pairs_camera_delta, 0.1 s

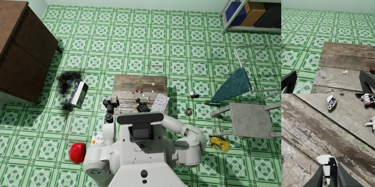R -9 126 1368, -27 -14 95, 84 -51 17, 21. L -255 37 1196, -4 -76 65, 100 -5 0, 89. Camera 1391, -1 -34 -94

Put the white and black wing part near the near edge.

R: position x=-24 y=+15 z=-1 rotation rx=-0.4 ry=-1.6 rz=-3.5 grip=-6 | L: position x=+0 y=+0 z=+0 grip=-1
